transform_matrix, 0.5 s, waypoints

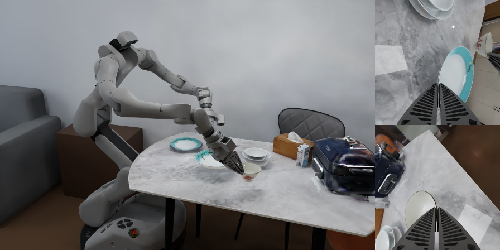R 729 -274 120, 55 26 -80, -39 -76 -51, 4. L 516 -25 87, 31 -61 -73, 33 -65 69, 4. Camera 992 -1659 851, -33 88 -34, 94 35 0
right matrix: 0.740 -0.389 0.548 0.729 -0.592 -0.764 0.257 -0.274 0.319 -0.514 -0.796 0.120; gripper: 0.004
left matrix: 0.891 0.332 0.310 0.516 0.454 -0.648 -0.611 -0.025 -0.002 0.686 -0.728 0.087; gripper: 0.004

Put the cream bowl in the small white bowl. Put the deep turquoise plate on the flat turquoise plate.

right matrix: 0.847 -0.168 0.505 0.732 -0.395 -0.834 0.385 -0.138 0.357 -0.525 -0.773 0.162; gripper: 0.000
left matrix: 0.886 0.336 0.318 0.406 0.463 -0.649 -0.603 0.090 0.004 0.682 -0.731 0.110; gripper: 0.000
